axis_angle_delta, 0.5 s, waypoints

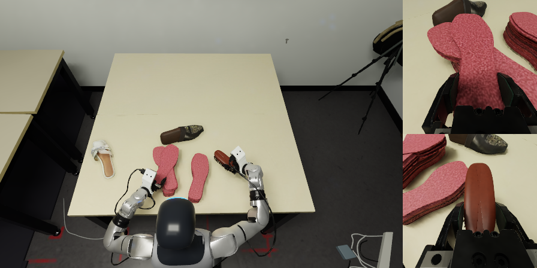R 375 -202 132, 59 57 -57, 69 -73 -1, 43. L 329 124 86, 79 -41 -46, -47 -88 -3, 56. Camera -108 -47 1121, 55 -3 -84, -3 -100 2

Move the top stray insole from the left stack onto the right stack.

right position: -0.1 0.9 0.1; rotation: 0.19 0.55 0.82 0.6; gripper: 2.5
left position: -3.4 -12.3 1.4; rotation: -0.27 0.33 0.90 5.7; gripper: 4.3
